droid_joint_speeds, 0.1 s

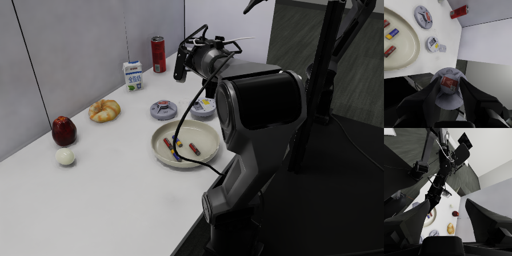R joints 30 74 -88 50 71 -104, 175 -20 448, 6 89 -45, 69 29 66, 77. L joints -42 66 -46 -50 30 -24, 190 18 265, 26 -79 -56, 15 -53 83, 42. Camera -159 683 651, 43 -67 -60, -84 -54 -1

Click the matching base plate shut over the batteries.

[0.00, 0.00, 0.00, 0.00, 0.00, 0.00, 0.22, -0.48, 0.72, -0.08, 0.66, -0.60, 0.57, 0.80]
